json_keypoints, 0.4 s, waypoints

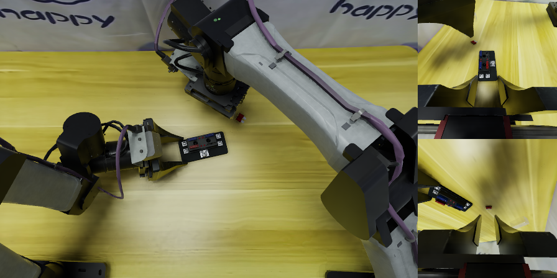R 349 -25 56, 3 2 -100, 87 -50 2, 32. L 260 82 18, 21 -95 -24, -98 -22 0, 50. Camera 143 11 629, 23 2 -97, 3 -100 -1
{"right": {"points": [345.6, -27.8, 176.3, 326.8, -12.2, 55.9, 372.2, -38.4, 56.8]}, "left": {"points": [234.4, 195.4, 46.7, 226.0, 74.1, 17.6, 294.3, 89.6, 17.8]}}

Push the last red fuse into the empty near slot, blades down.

{"right": {"points": [349.5, -31.4, 153.9, 329.5, -15.9, 33.6, 375.2, -43.3, 34.3]}, "left": {"points": [232.1, 195.6, 45.8, 232.3, 76.2, 15.7, 285.6, 88.9, 15.8]}}
